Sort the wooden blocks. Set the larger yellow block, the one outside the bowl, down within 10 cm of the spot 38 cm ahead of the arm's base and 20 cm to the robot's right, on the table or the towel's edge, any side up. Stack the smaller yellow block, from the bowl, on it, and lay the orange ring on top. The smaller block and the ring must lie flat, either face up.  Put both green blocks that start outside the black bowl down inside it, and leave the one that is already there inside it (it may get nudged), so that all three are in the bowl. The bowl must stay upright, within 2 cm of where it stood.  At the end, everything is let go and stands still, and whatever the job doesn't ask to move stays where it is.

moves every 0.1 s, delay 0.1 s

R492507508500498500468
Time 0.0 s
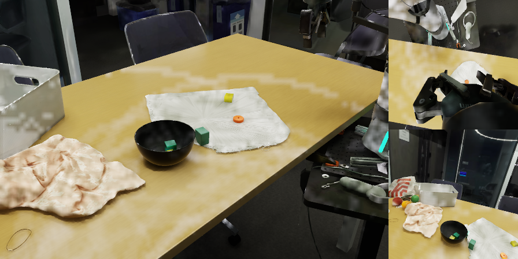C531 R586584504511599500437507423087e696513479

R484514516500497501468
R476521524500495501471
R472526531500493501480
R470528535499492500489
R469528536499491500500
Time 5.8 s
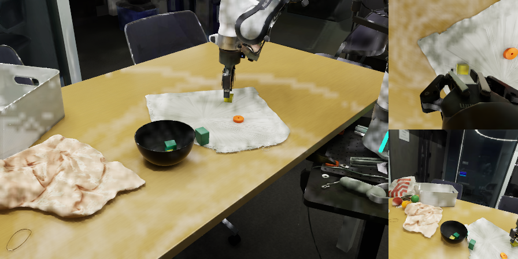C531 R532647556500600500478500403055e619509521

R505509496500503500500
R505506496500503500500
R505504496500503500500
R505502496501503500500
R505501496501503500500
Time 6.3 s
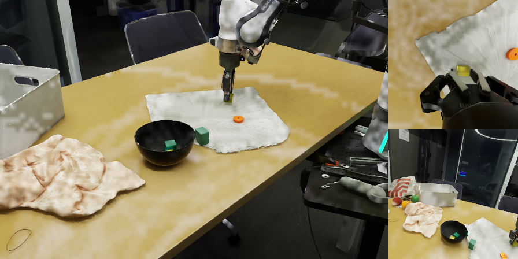C531 R532649556500600500478500403055e618510521

R505501496501503500500
R505500496
R504499497
R503497499
R502496500
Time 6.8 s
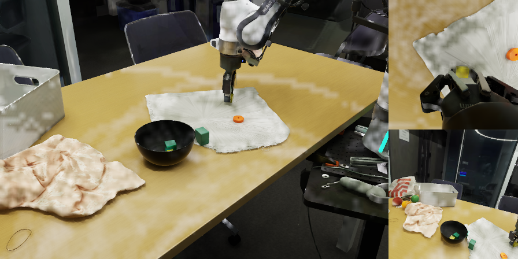C531 R533650555500600500475500403055e618510521

R502496500
R501497500
R501498500
hold
hold
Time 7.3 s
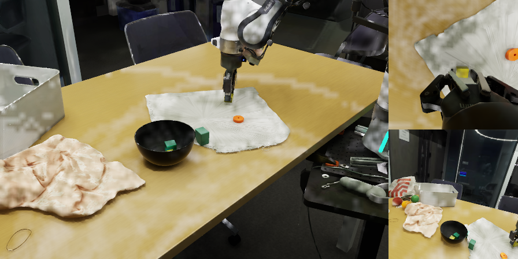C531 R534649555500600501475500403055e619509520

hold
hold
R500501500499500499460
R500501500499500499460
R500501500499500499460
R500501500499500499460
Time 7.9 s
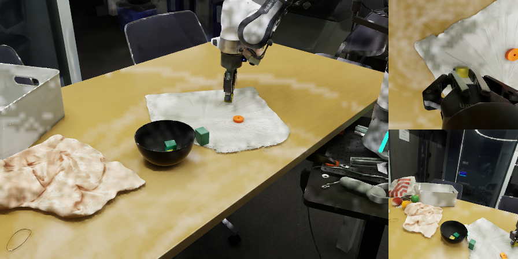C531 R534649555500600501475500403039e619509520

R500501500499500499464
R500501500499500499464
R500501500499500499464
hold
hold
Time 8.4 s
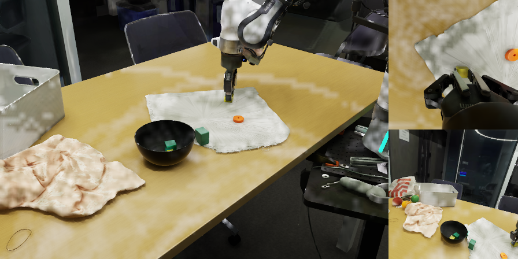C531 R534649555500600500475500403035e619509520

hold
R498501500
R499489501
R501478502
R511472507
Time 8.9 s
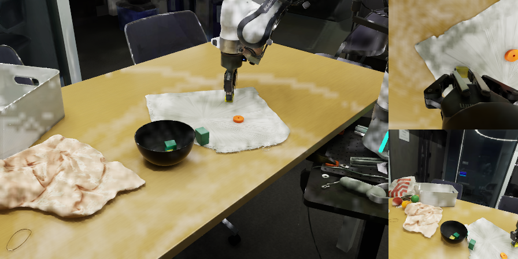C531 R534649555501600500475500403035e620509520

R522468511
R533471515
R541477516
R546484516
R548488514
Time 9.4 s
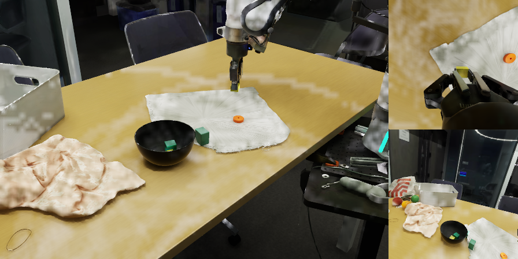C531 R543640563502600500474501403035e627505518

R548491513
R547492513
R546493513500499503490
R545494514501499503490
R544495514501499504490
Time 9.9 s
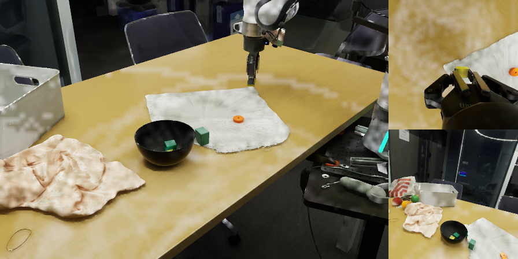C531 R557639569504600499474500404035e634503517

R543496515501499504490
R542498515501498504490
R541498516501498504490
R540500516502499505490
R539501516502499505490
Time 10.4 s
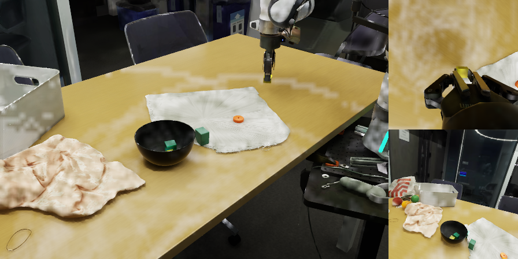C531 R573639577504600498474499403035e640501516

R539504516502499504490
R536505514502498504490
R526504510502498504490
R520507507502498504490
R514509505502499504490
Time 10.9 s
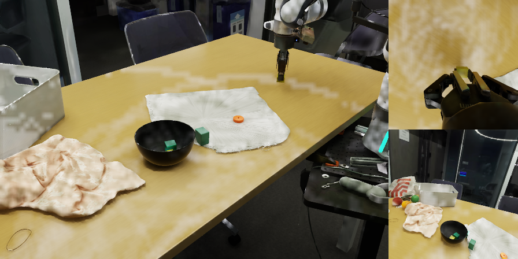C531 R588642584504600498474499403035e644500516

R511511504502499504490
R509512504502499504490
R506510503502499503490
R503510502502499503490
R501510502502499503490
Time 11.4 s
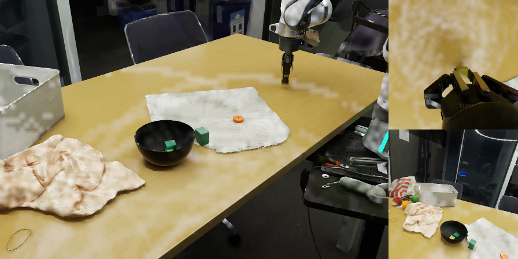C531 R591645585503600498474499403035e644501517

R500511501502499503490
R499512501502499503490
R499513501502499503490
R499510501502499503490
R499507501502499503490
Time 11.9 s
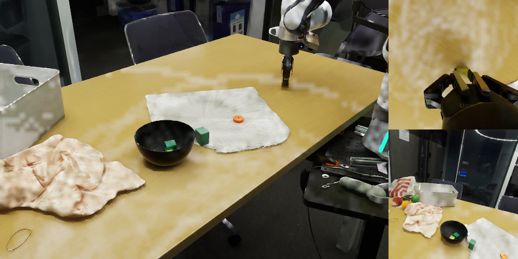C531 R592649585503600498474499403035e642501519

R499504501502499503490
R499502501502499503490
R500501500502499503490
hold
hold
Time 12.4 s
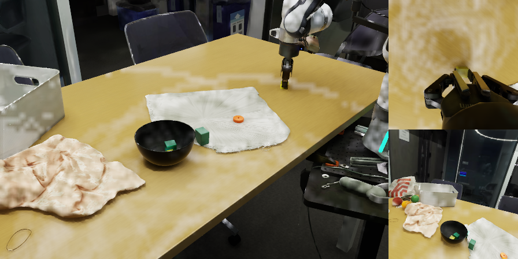C531 R591650585501600500475500403035e641502520

R501499498
R501499498
R501499498
R501499498
R501499499
hold
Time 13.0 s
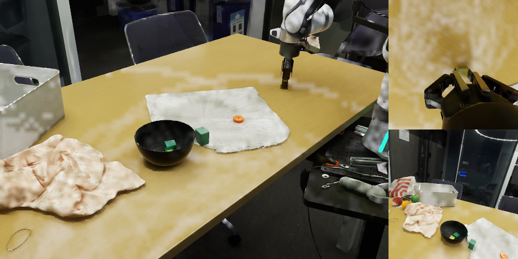C531 R591650585500600500475500403035e641502520

hold
hold
hold
R500499500499500500518
R500499500499500500518
R500499500500500499518
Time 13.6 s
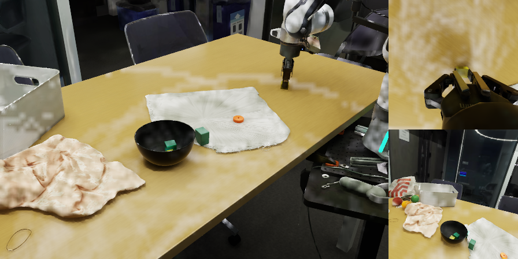C531 R592650585500600500475500403041e641501520

R500499500500500499512
hold
hold
hold
hold
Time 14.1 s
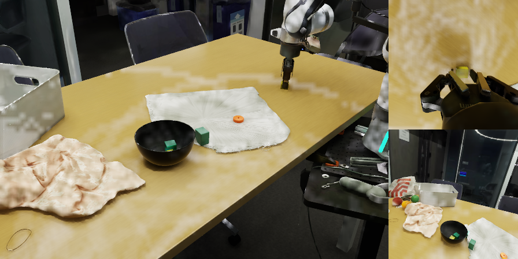C531 R592650585500600500475500403053e641501520

hold
hold
hold
hold
R497488500
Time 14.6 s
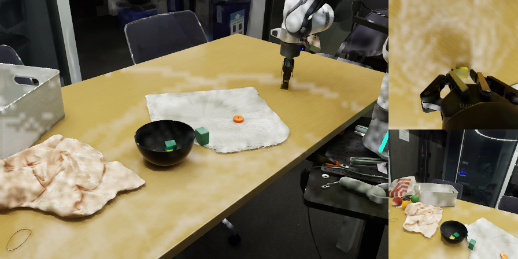C531 R592650585500600500476500403053e642501519

R496476498
R487470489500503500500
R479468480500505501500
R471474470500506501500
R468481465500507501500
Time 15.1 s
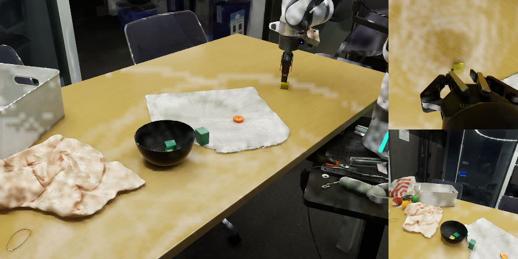C531 R589642582501600500472500404053e646500514

R467487463500507500500
R469492462500508500500
R469494462500508500500
R469495463500509500500
R469496463500509500500
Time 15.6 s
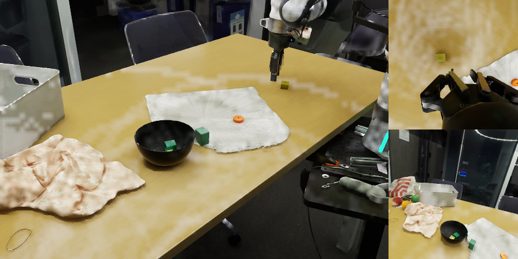C531 R576637569501600500464500407053e647499509

R468496463500509500500
R467496463500509500500
R466496464499509501500
R465497464499509501500
R465497464499510501500
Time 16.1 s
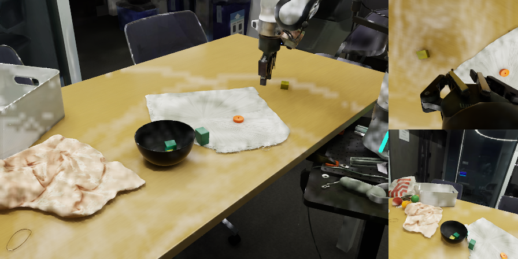C531 R564634555501600501454501411053e646499506

R464498463498510500500
R463499463498510500500
R461501463497510500500
R460503462497511500500
R460504462497511500500
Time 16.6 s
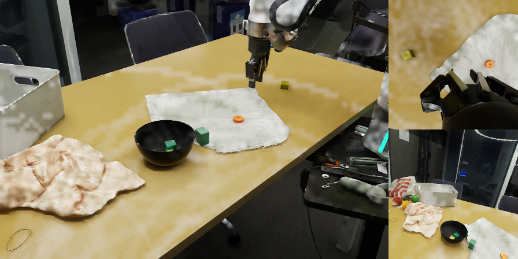C531 R554632543500600502444502417053e644499505

R460504461497511499500
R460504462497510499500
R460504462497510499500
R460504463498510499500
R460504463498510499500
